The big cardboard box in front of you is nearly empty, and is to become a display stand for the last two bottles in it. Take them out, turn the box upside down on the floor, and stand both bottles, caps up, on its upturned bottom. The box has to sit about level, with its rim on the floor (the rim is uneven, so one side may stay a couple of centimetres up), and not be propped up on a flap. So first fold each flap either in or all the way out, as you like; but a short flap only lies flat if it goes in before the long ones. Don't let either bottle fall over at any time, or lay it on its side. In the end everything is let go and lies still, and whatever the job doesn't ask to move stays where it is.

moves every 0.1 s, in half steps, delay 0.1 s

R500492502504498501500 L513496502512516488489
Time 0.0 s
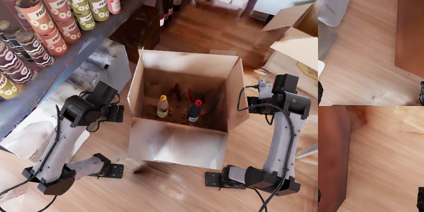C562 R607670341503590544600500492094 L453670332502590544600502492094

R499484504509494503500 L527490505526532477489
R501476506513494502494 L540478483533548468471
R503466508515494503494 L550458464536556461476
R506454509521496502492 L563454454522552476470
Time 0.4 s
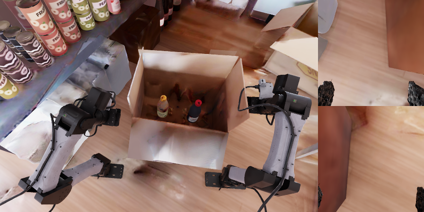C562 R608670341502589545600501492090 L455671330516585550598494479066

R508444511524496500495 L568460451509542494482
R508438513526498499493 L597468450503544504478
R508430513528498499495 L603470449501536506487
R507420515531500501493 L606480448505528505483
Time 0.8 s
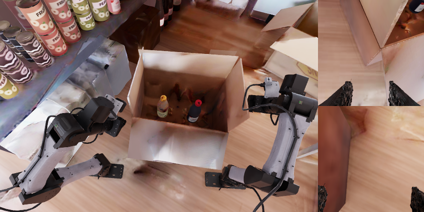C562 R610665342503586551600502491081 L470665320538581545584490447034

R505418515531502501495 L611484449508524501489
R499420516530502499494 L611500449510520498486
R497426517526504497500 L615510453511518494491
R497428517524506496495 L618524454512514488491
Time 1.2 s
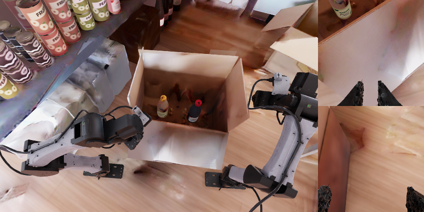C562 R612655343505579561599502489073 L490668307542584534569495428014

R499426516521510494500 L615540453514510485495
R493430516519510494495 L606562456515506483500
R486436515517508495500 L598572460515502479500
R480442512515508495500 L575578474514500477494
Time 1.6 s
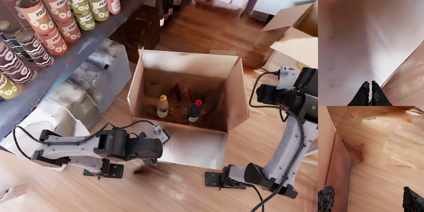C562 R611644345508572569599500487067 L505679297546583532558499419006

R477446508513508494500 L559578487512500477494
R469450508511508494500 L541562503505502483500
R469456506509508494500 L531542513497508484500
R466462502508510497494 L525524524497506482500
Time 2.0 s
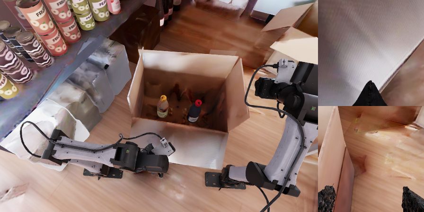C562 R605636348510565575599498488066 L510697293547582533555502417000

R468468502507512495494 L516524532499506484500
R452470505507512495495 L509526529501506486500
R436472507509512494500 L505528528502506487500
R415486511512510498500 L499526531501502492500
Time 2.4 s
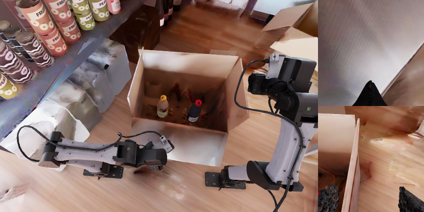C562 R595631350510562578599496491059 L510705298549582531555499416000

R405502515513512502500 L499524537501500496500
R407528513509512504500 L484490525508490499514
R411540512510512508500 L470462512513480502506
R426554507508514511500 L464418494518476499507
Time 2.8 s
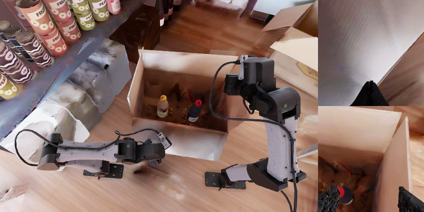C562 R574637352506564577600494497059 L508710302546582533557501418005

R433560502509514515500 L461378489519474494500
R445568502509516517500 L462342495522470488517
R448576503507514517500 L456332506524468486513
R452584505506512519495 L454340514524468486519
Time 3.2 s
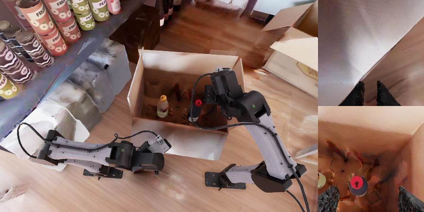C562 R561654351505569572600495498059 L507692297549578540561502421018

R454590504504510522495 L457354520522470488513
R462592505502508520500 L467392522519474493512
R467592506500506520500 L475416521515480495506
R477572508501504514500 L482454515510488498500
